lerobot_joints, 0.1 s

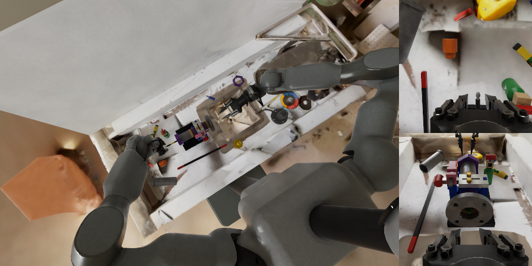R joints 27 34 -96 95 59 4 -35, 431 -61 144, 3 77 -64, 100 -4 0, 33. L joints 125 45 -53 -92 134 -8 -40, 444 290 119, -1 -17 -99, 100 -5 0, 32. Camera 264 182 1069, 16 -9 -98, -52 -85 0
{"right_j1.pos": 27.2, "right_j2.pos": 34.3, "right_j3.pos": -95.6, "right_j4.pos": 95.4, "right_j5.pos": 58.7, "right_j6.pos": 4.5, "right_j7.pos": -34.8, "right_grip.pos": 37, "left_j1.pos": 125.2, "left_j2.pos": 45.0, "left_j3.pos": -52.5, "left_j4.pos": -92.3, "left_j5.pos": 133.8, "left_j6.pos": -7.6, "left_j7.pos": -39.8, "left_grip.pos": 35}

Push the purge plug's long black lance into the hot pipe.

{"right_j1.pos": 27.2, "right_j2.pos": 34.3, "right_j3.pos": -95.6, "right_j4.pos": 95.4, "right_j5.pos": 58.7, "right_j6.pos": 4.5, "right_j7.pos": -34.8, "right_grip.pos": 36, "left_j1.pos": 126.0, "left_j2.pos": 45.1, "left_j3.pos": -52.7, "left_j4.pos": -92.1, "left_j5.pos": 133.9, "left_j6.pos": -7.3, "left_j7.pos": -39.0, "left_grip.pos": 0}
